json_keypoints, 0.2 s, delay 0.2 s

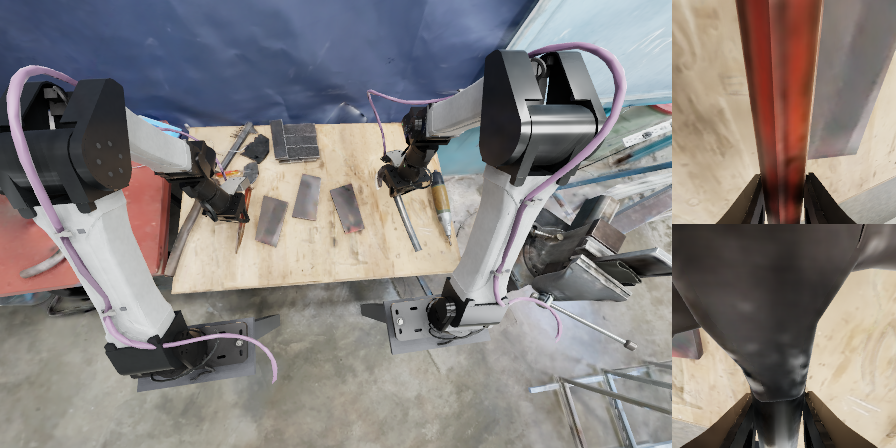R 325 -248 106, -16 8 -98, 22 -97 -11, 23. L 301 193 68, -19 -29 -94, -21 -92 33, 19. Camera 55 -1 754, 29 -9 -95, -12 -99 6
{"right": {"points": [344.2, -257.6, 224.1, 320.6, -227.0, 108.4, 329.9, -268.9, 103.5]}, "left": {"points": [323.2, 228.6, 180.9, 296.8, 175.2, 74.9, 305.2, 211.2, 62.0]}}

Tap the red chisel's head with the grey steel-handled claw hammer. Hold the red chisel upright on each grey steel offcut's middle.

{"right": {"points": [353.9, -261.0, 171.3, 339.6, -280.2, 53.3, 344.1, -299.2, 57.5]}, "left": {"points": [305.3, 244.5, 166.2, 286.4, 230.8, 48.1, 288.7, 250.6, 47.1]}}
